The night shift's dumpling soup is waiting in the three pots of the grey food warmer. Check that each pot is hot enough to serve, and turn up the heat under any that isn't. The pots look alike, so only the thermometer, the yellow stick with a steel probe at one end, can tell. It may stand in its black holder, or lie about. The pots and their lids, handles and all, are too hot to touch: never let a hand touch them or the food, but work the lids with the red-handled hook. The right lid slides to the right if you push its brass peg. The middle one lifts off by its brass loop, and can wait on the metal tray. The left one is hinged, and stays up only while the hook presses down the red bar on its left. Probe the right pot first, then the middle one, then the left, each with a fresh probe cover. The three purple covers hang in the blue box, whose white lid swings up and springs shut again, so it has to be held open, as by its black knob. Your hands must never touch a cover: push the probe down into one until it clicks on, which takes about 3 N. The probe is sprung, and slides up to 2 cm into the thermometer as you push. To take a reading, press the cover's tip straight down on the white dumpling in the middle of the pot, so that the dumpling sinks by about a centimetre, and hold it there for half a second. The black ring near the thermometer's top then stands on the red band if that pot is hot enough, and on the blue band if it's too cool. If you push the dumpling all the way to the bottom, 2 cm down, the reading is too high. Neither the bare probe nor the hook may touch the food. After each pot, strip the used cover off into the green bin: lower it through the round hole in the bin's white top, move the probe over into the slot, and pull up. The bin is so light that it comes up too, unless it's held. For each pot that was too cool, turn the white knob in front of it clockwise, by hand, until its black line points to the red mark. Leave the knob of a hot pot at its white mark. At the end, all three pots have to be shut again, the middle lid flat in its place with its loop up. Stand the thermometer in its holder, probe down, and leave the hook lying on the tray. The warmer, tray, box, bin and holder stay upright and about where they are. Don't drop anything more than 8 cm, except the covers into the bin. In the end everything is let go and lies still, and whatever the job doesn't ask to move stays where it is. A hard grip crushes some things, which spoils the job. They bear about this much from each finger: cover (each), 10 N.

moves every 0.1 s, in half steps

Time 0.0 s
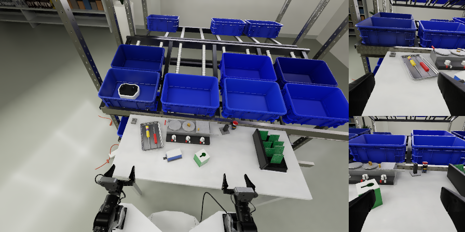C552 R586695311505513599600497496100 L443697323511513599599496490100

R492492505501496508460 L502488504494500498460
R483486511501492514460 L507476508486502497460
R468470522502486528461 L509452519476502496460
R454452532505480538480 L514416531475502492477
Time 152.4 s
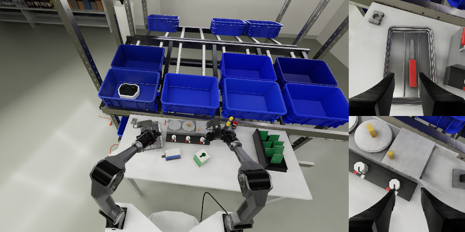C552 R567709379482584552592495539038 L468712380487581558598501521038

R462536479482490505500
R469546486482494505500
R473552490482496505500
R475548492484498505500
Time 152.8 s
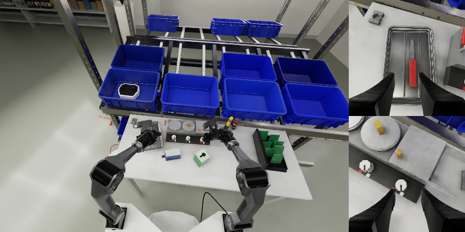C552 R564712379481585549591497542038 L468712380487581558598501521038

R477542492488500505500
R479534492488500505500
R483536491488500505500
R487540489486500505500
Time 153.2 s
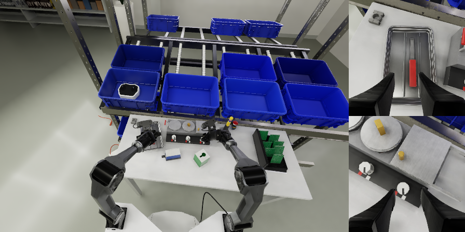C552 R562714380480585549591497542038 L468712380487581558598501521038

R489540491486500503500
R489536487486500503500
R491530485486498505500
R491524485488498505500
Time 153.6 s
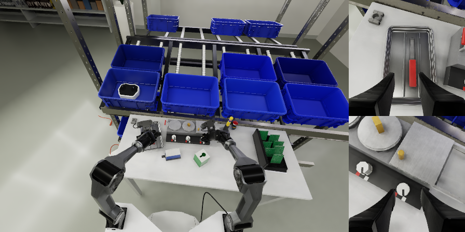C552 R561717381480585549591497541038 L468712380487581558598501521038

R493522484488498503500
R493522484488500503500
R493524482486500503500
R495522484488500503500
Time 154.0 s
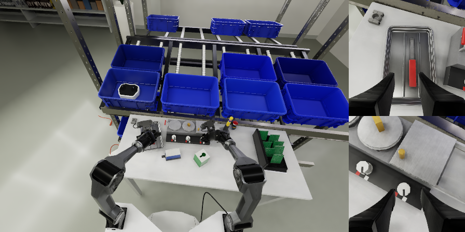C552 R561717381480585548591498542038 L468712380487581558598501521038

R495516486490500503500
R495508490494500502500
R498502494
hold
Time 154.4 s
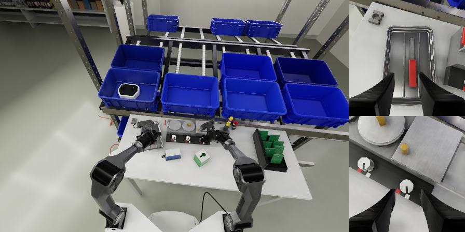C552 R561719379479587545591500542038 L468712380487581558598501521038

hold
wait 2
R498510500
R498520502
R496536504
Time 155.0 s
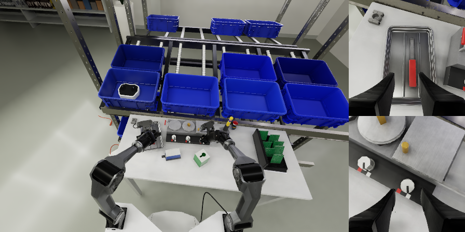C552 R560720379479587544591501541038 L468712380487581558598501521038

R495548508
R493548515
R492542521
R493528519
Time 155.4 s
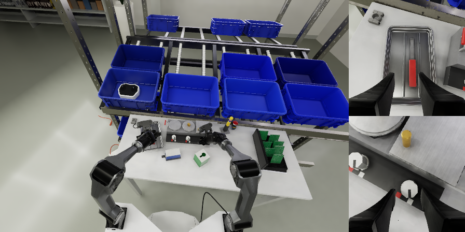C552 R559729380479588542591502541038 L468712380487581558598501521038

R495516518
R497502514
R499496512
R501494510
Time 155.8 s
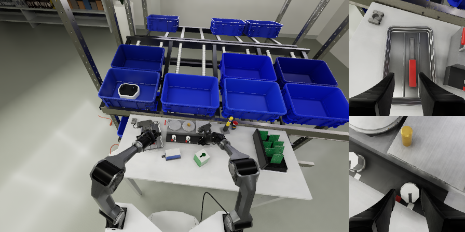C552 R559731381479588542591502541038 L468712380487581558598501521038

R501492510
R501494508504498498483
R501494508504498498483
R501494508504498500491
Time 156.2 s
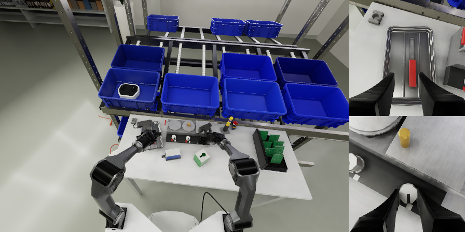C552 R559731381479588543591502541025 L468712380487581558598501521038

R500496506
R500496504
R498496504
R498496504502502500507
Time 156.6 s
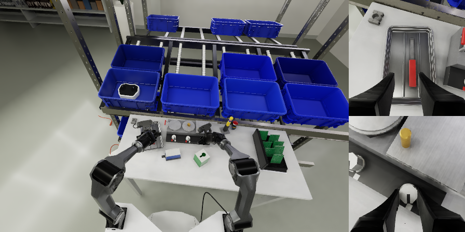C552 R559731381479588543591501542025 L468712380487581558598501521038

R498496504502506500500
R500496504502518500500
R502496506502530502500
R502496506502538502500
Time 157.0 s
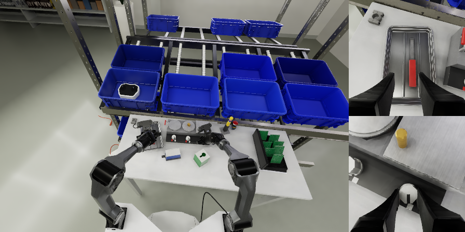C552 R559731381483588544594501534025 L468712380487581558598501521038

R502496506502540502500
R502496506504540502500
R502496506504540502500
R504496504504540502500
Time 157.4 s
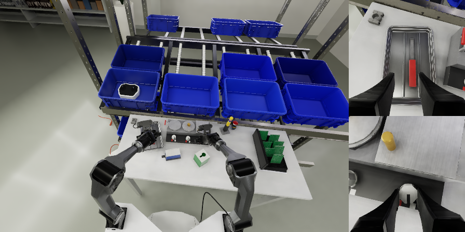C552 R559731381493588547599501513025 L468712380487581558598501521038

R504496504502542500500
R506496504502546500500
R506496504502550500500
R508494503502552500500
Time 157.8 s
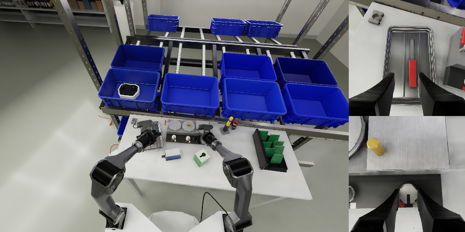C552 R559731381505588547599501488025 L468712380487581558598501521038

R508494503502554500500
R510494503502554498500
R510492503502554498500
R512492503504554498500
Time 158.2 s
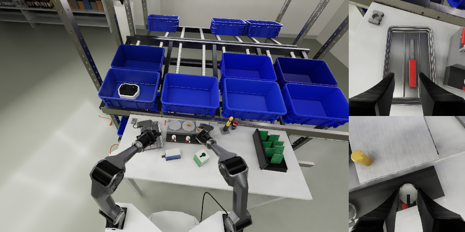C552 R559731381517588543592501460025 L468712380487581558598501521038

R512492501504554496500
R514492501504550496500
R514494501502548494500
R514494501502532494500
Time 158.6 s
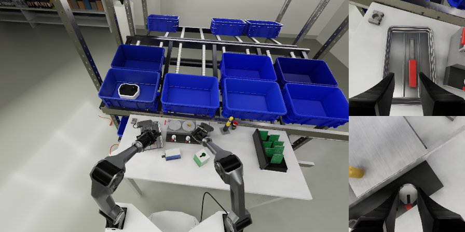C552 R559731381528589537579501439026 L468712380487581558598501521038

R514492501504520494500
R512492501504510494500
R512492501504508494500
R512492501504508494514
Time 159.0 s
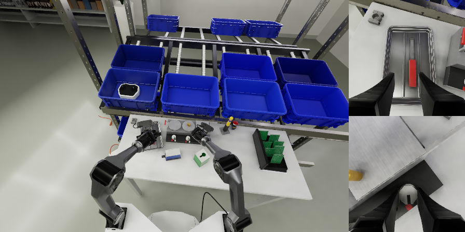C552 R559731381529589536577500437026 L468712380487581558598501521038

R512492501504508494514
R514494499503506492508
R522494494499502490500
R520496495499500490500
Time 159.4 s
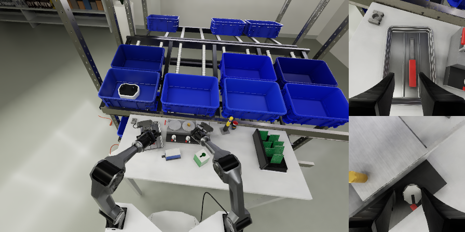C552 R558730382529588538575504434039 L468712380487581558598501521038

R518496495497500492500
R505480484498500494500
R494462472
R489434463
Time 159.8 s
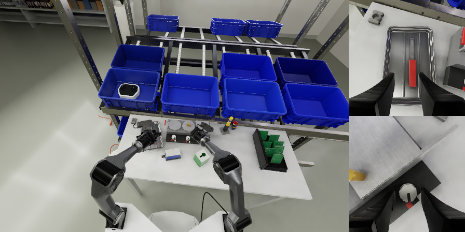C552 R559727380532587538575501434039 L468712380487581558598501521038

R487412459
R487422465500486500500
R488442471498474500500
R487472481496462500500
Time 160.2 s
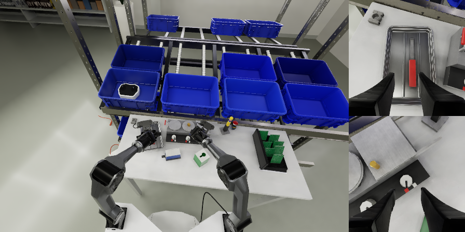C552 R556715375530586541581500441039 L468712380487581558598501521038

R483488491496454500500
R478496500498448502500
R478496504500448502500
R480494505502448502500
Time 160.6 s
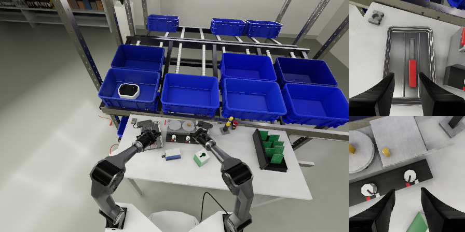C552 R554714374519587545594498465039 L468712380487581558598501521038

R478494506502448504500
R478494506502448504500
R477492508502448506500
R475492508504448506500
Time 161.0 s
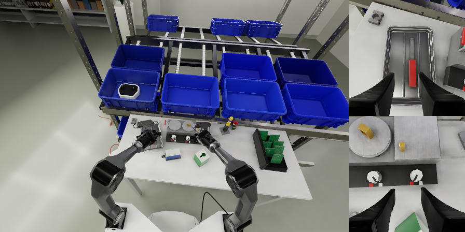C552 R552714373508588547599497489039 L468712380487581558598501521038

R473490510505448508500
R473490510505448508500
R471488512505448510500
R471486512507450510500
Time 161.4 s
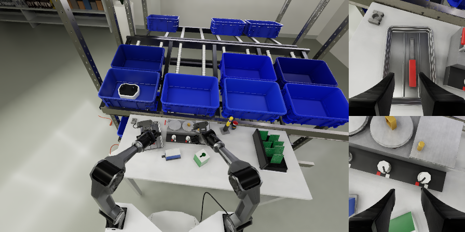C552 R550713373494589544598497519039 L468712380487581558598501521038

R471484512507450510500
R471484512509452509500
R473484514509452511500
R473482514507454512500
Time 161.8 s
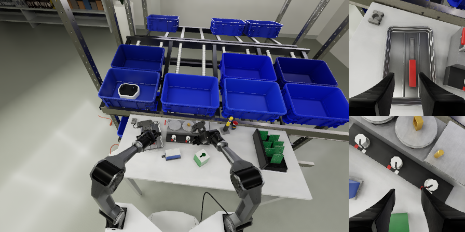C552 R547713372479590539586498551039 L468712380487581558598501521038

R473480512505454512500
R471482512505456512500
R471490512503456512500
R466504523501464512500
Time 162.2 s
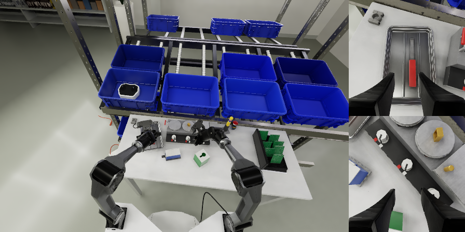C552 R545710372470589533570497571039 L468712380487581558598501521038

R460512533501474512500
R459518539501488514500
R461520539501498514500
R461518535501504514500
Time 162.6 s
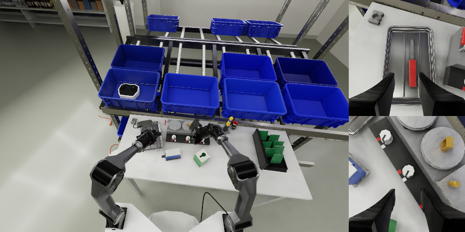C552 R542714376466590528560497580039 L468712380487581558598501521038

R462512531501506514500
R468504526501508516500
R472502524503508516500
R476502524503508516500
